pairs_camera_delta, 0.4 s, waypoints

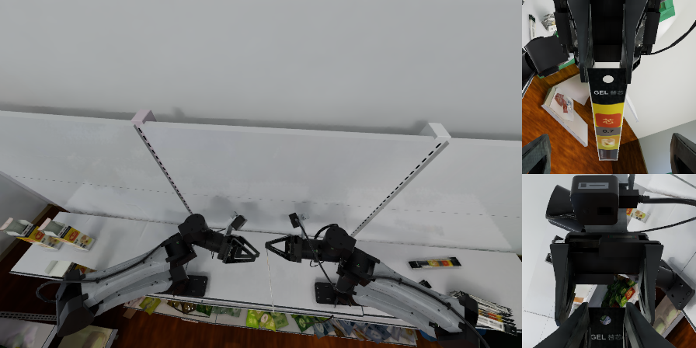R 28 209 581, -99 -5 14, 12 24 96, 24. L -23 239 580, 95 26 -19, -12 -25 -96, 77. Camera 882, 0 -62 -78

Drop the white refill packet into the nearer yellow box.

R: position x=+0 y=+0 z=+0 grip=-4 | L: position x=+43 y=+14 z=-6 rotation rx=+0.0 ry=-1.4 rz=-1.1 grip=+1
